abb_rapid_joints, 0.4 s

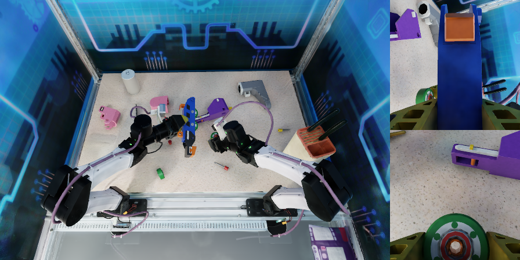R joints 39 72 35 -4 2 2, 277 -89 107, 59 45 -67, 59 -80 -1, 49. L joints -31 71 32 29 27 -71, 289 43 219, 53 -83 -18, -12 -28 95, 33. Camera -164 -8 951, 49 1 -87, 0 -100 -2
T_ROB_R: MoveAbsJ [38.7,72.5,34.6,-4.1,1.5,2.4], vmax, fine, tool0;
T_ROB_R: g_MoveTo 49.5;
T_ROB_L: MoveAbsJ [-30.9,71.4,31.7,28.6,26.5,-71.1], vmax, fine, tool0;
T_ROB_L: g_MoveTo 32.6;

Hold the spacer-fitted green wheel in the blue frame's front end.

T_ROB_R: MoveAbsJ [45.7,67.2,43.5,-21.6,-2.1,-0.3], vmax, fine, tool0;
T_ROB_R: g_MoveTo 36.9;
T_ROB_L: MoveAbsJ [-27.6,72.8,40.9,6.2,35.4,-50.7], vmax, fine, tool0;
T_ROB_L: g_MoveTo 19.0;
